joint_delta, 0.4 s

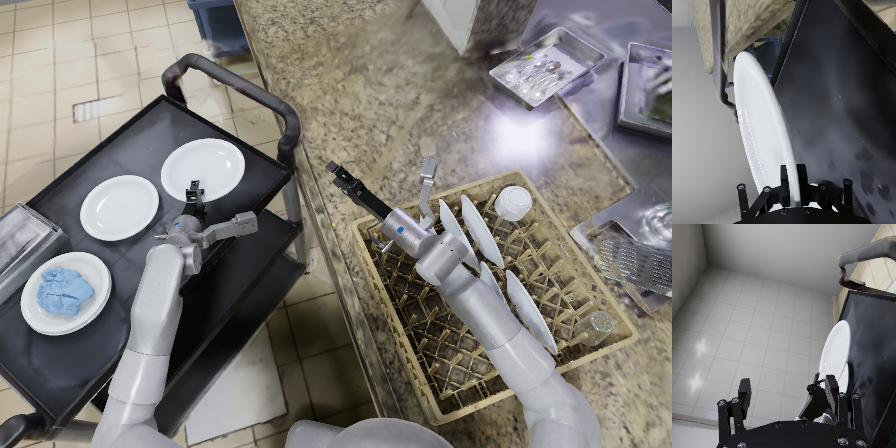R joints 58 15 -54 -82 131 11 -12, 575 161 350, 52 85 5, 25 -10 -96, 70. L joints -15 46 -1 -96 49 17 -48, 571 495 180, 85 26 -47, -45 -13 -88, 7. Camera 92 61 1041, 48 10 -87, 21 -98 0

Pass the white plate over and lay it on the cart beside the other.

R500500500500500500500501 L481485523563513520493493
